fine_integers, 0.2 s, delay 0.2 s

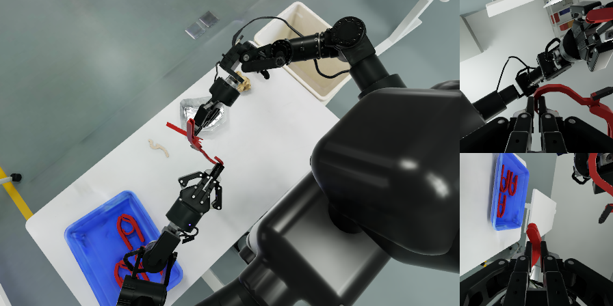R 374 65 372, -9 93 -37, -12 36 93, 13. L 242 89 426, 22 -97 7, 90 23 36, 7. Camera 112 169 1121, 19 -18 -96, -67 -74 0
37442,6511,37152,2384,-25851,-17618,1334,24240,8927,42610,11800,10078,-7829,743

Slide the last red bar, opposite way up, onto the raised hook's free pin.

37616,8787,40153,-911,-23241,-18989,0,24210,8928,42608,11792,10069,-7825,0
